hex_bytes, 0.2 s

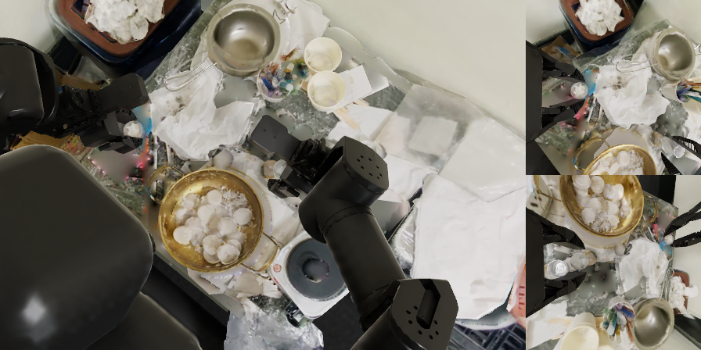R 37 1315 294, -31 93 17, 49 0 87, 51. L -245 1334 373, 34 93 11, 30 0 -95, 38. Camera 1351, 0 98 21, 100 0 0

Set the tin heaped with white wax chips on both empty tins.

83E7E26AE7FA7F880066B89080F6A17FF809802A63
